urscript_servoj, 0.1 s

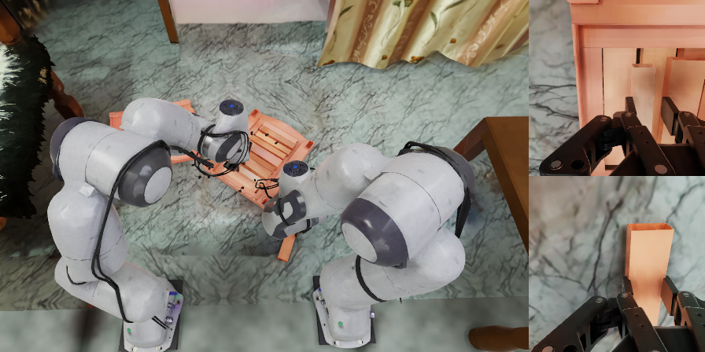R joints 11 -3 25 -171 15 156 -139, 209 -152 24, -20 -4 -98, -35 -93 11, 32. L joints -24 19 -6 -132 4 151 93, 458 29 57, 1 0 -100, 80 -60 1, 31. Camera -129 -30 1114, 46 -3 -89, -3 -100 2
servoj([0.1883, -0.0527, 0.4289, -2.9841, 0.2611, 2.7259, -2.4238]) # right
rq_move(161) # right
servoj([-0.4229, 0.3299, -0.1102, -2.2960, 0.0638, 2.6377, 1.6214]) # left
rq_move(164) # left

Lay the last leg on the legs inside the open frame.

servoj([0.1993, -0.1342, 0.4309, -2.9891, 0.2992, 2.6527, -2.4449]) # right
rq_move(254) # right
servoj([-0.4148, 0.2911, -0.1144, -2.3068, 0.0519, 2.6017, 1.6315]) # left
